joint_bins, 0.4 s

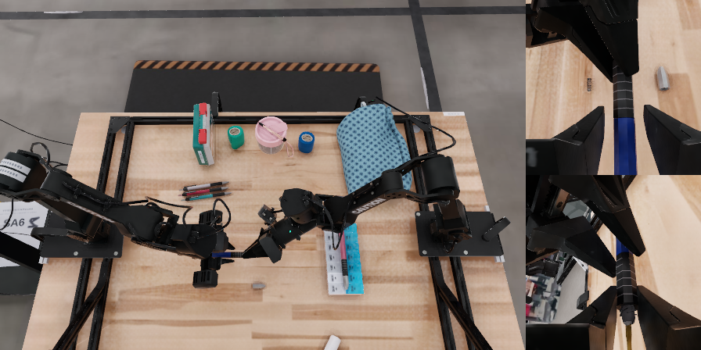R joints 1 118 54 42 -24 53, -73 53 100, -41 85 -34, 55 -7 -83, 13. L joints -16 85 42 -7 -9 -11, -75 98 101, -1 -66 -75, -100 3 -1, 25. Camera -305 5 1044, 43 1 -90, 0 -100 -1

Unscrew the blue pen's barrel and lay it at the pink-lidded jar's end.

128 128 128 128 128 128 0 107 126 111 151 85 140 82
